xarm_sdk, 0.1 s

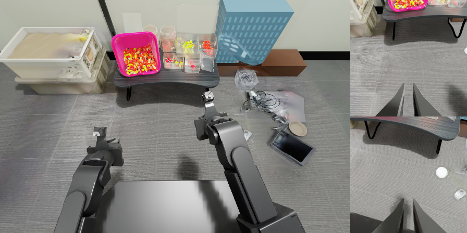R 476 -79 169, 62 16 -77, 25 -97 0, 13. L 417 229 131, 80 -4 -59, -5 -100 0, 12. Base. Camera 216 23 656, 50 -1 -87, -1 -100 0
right.set_servo_cartesian([476.1, -79.2, 168.6, -180.0, -39.9, 14.6])
right.set_gripper_position(106)
left.set_servo_cartesian([417.3, 229.3, 131.1, -179.6, -53.6, -3.1])
left.set_gripper_position(101)
base.move(0.0, 0.0, 0.0)

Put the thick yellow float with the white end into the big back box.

right.set_servo_cartesian([476.0, -79.4, 168.4, -180.0, -39.8, 14.6])
right.set_gripper_position(99)
left.set_gripper_position(105)
base.move(9.8, 1.4, 0.0)
